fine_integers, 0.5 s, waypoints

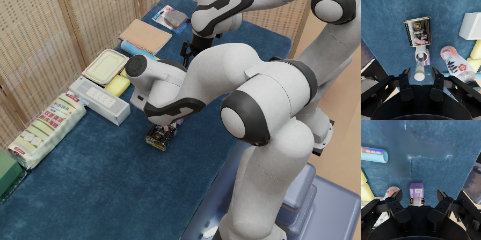R 409 -183 168, -1 34 -94, -100 -1 1, 82. L 421 15 190, -4 -39 -92, 99 -14 2, 50. Camera -29 699 1281, 28 -48 -83, -87 -50 0
40885,-18281,16771,-20417,20249,3700,8210,42133,1530,18981,21396,18578,-4166,4993

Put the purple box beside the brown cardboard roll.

40874,-18304,16779,-20405,20276,3674,8229,42723,4373,25379,21418,18569,-4152,4959
